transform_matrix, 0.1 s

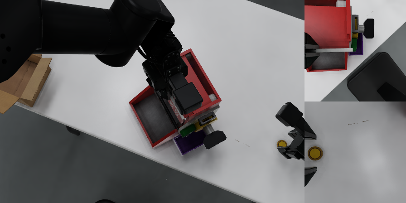R 512 -220 53, 5 21 -98, 97 -24 0, 48. L 450 133 252, -15 -19 -97, -80 61 1, 6. Camera 217 66 1075, 23 11 -97, 42 -91 0
right matrix: 0.237 0.970 0.054 0.512 0.948 -0.243 0.206 -0.220 0.213 0.003 -0.977 0.053; gripper: 0.048
left matrix: -0.586 -0.796 -0.154 0.450 -0.773 0.605 -0.191 0.133 0.245 0.007 -0.969 0.252; gripper: 0.006

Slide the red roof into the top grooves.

right matrix: 0.237 0.970 0.054 0.512 0.948 -0.243 0.205 -0.219 0.212 0.003 -0.977 0.053; gripper: 0.047
left matrix: -0.584 -0.797 -0.155 0.456 -0.773 0.604 -0.192 0.129 0.247 0.008 -0.969 0.252; gripper: 0.000
